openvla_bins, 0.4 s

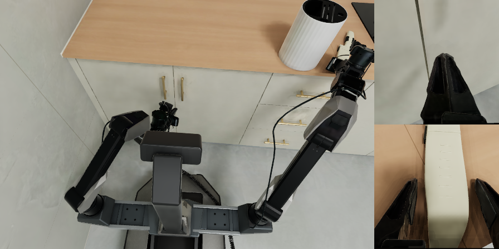R 608 -244 855, 44 -50 75, 88 42 -23, 63. L -59 -72 1074, 43 -57 70, 89 39 -23, 0. Camera 797, 2 -53 -85

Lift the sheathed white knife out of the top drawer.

128 128 127 127 128 128 0 128 128 128 128 128 128 0
